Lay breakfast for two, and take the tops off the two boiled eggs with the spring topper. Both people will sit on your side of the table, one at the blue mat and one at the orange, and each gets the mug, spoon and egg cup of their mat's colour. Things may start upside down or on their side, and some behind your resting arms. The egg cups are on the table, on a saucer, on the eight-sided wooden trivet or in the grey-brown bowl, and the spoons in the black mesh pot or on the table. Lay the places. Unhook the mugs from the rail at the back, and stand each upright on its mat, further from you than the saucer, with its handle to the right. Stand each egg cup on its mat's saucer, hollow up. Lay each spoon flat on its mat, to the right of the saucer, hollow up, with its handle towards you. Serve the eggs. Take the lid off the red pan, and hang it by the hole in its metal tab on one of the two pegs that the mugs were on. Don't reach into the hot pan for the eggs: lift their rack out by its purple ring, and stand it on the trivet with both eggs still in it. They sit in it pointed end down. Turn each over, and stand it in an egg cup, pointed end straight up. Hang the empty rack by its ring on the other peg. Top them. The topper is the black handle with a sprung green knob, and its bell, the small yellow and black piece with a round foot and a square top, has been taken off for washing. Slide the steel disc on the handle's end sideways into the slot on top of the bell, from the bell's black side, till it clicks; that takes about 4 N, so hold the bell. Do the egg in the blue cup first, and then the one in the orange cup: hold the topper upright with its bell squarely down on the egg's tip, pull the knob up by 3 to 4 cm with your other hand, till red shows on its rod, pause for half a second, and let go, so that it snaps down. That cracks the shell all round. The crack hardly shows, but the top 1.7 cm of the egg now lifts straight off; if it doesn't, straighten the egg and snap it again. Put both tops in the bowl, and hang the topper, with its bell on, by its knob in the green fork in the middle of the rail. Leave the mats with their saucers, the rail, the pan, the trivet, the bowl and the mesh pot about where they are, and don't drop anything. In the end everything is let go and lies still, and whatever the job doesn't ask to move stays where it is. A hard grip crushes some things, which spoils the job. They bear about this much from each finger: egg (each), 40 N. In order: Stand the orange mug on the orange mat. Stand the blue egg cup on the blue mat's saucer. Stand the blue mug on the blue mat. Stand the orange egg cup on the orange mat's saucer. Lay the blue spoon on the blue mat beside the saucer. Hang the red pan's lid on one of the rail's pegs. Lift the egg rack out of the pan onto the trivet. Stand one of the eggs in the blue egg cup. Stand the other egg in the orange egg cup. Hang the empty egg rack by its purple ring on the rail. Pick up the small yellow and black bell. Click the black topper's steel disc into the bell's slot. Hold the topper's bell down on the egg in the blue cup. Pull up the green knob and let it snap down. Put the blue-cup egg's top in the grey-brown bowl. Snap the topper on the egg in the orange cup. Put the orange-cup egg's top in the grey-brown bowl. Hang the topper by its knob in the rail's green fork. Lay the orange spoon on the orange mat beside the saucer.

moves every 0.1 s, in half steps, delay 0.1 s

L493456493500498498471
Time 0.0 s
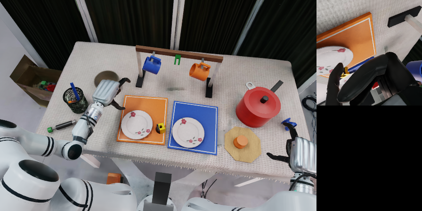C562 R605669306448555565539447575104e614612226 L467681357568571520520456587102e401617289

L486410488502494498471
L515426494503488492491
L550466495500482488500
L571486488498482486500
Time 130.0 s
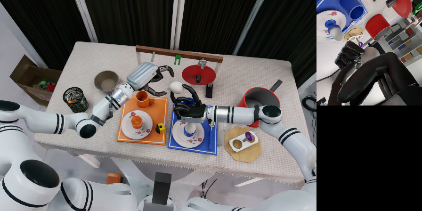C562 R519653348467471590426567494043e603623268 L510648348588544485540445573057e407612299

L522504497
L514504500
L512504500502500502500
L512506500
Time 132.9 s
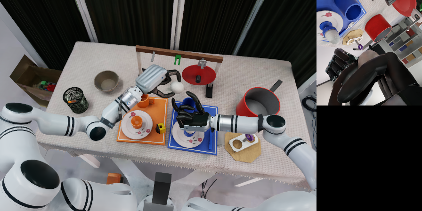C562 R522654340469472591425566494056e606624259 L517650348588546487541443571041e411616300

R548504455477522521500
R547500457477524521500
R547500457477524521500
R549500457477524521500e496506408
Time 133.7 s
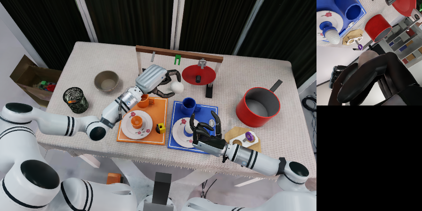C562 R541655323505499600409541504056e607626225 L517650348588546487541443571041e411616300

R532508482483528523500
R527512488483528523500
R521512493483528523500
R522514495485528524500
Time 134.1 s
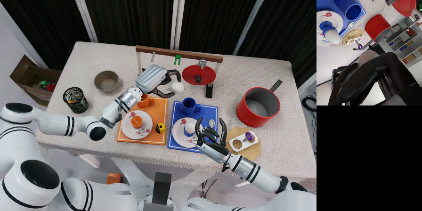C562 R548658319523514596406528518056e601626213 L517650348588546487541443571041e411616300

R522514495485528524500
R524516495485530522500
R522514495485530522500
R522514495483530524500
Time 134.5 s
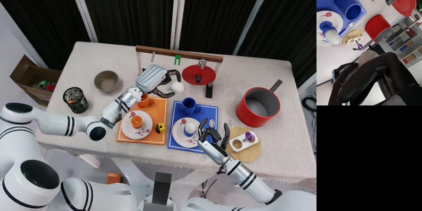C562 R552661318538529588408516535056e593628205 L517650348588546487541443571041e411616300

R522514495485528522500
R522514495485528522500
R522514495485528522500e448506471 L479518491498504512490
R520512495487526520500e450506474 L455536484495508525490
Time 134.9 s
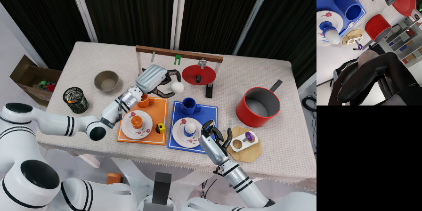C562 R557665316548546574415506552056e584629198 L516651347587547486542443571041e411615300

R514508496491518511500 L454538486495506523490
R514508496492518513500 L454538486493506523490
R516510498488522518500 L451542480494508527490
R514508498490518515500 L456536486495506525490
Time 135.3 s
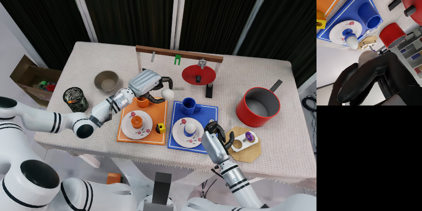C562 R560667315553557563423502563056e577629194 L508658344577560480554454571041e406607299

R514508498490518515500 L455536484495508525490
R518512496488522518500 L449542481494508527490
R514508496492518513500 L455536484495506523490
R514510496490518514500 L457534484493508523490
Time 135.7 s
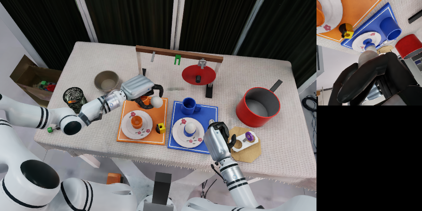C562 R563669314554567551432499573056e571629192 L498666341565572474564467569041e402598299

R516510498488522518500 L451540480494510527490
R514508498490518515500 L455536484495508525490
R514510496492518513500 L459536483495506523490
R516512496492518515500 L459536483495508523490
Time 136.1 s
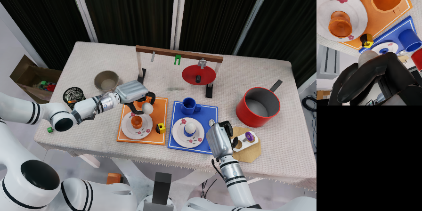C562 R566672314553576539442499581056e567630192 L490673338551580468572481566041e402591300

R514510498492516515500 L460538485495506521490
R510506501493512509500 L473526492498504514490
R508512501495510507500 L479522495497502510490
R510520501495510509500 L481522496497502510490
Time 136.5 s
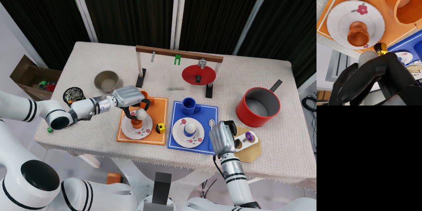C562 R569674313550581529450499587056e563632192 L484679335540584464576492564041e402588300

R510522499495510509500 L483522494497502508490
R512516500497508505500 L485518496499502506490
R510514501497506505500 L487516496499502506490
R510512501497506505500 L491514495499502506490
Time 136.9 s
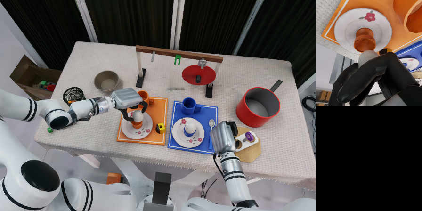C562 R570678313548585524455500589056e560633193 L481682334535586462577496563041e403588301

R508510501499506504500 L492514497
R508510501499506504500 L492514497499502504490
R508510501499506504500 L491512495
R506504501 L495508497
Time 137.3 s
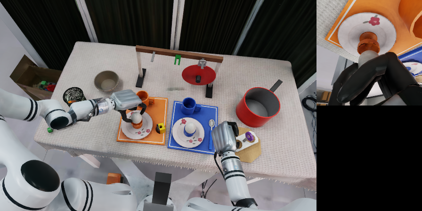C562 R571680313546586521458500591056e559634194 L479685334532587462578499562041e403588301

R504502499 L498504498
hold
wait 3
L498508500
L498514502498500502490
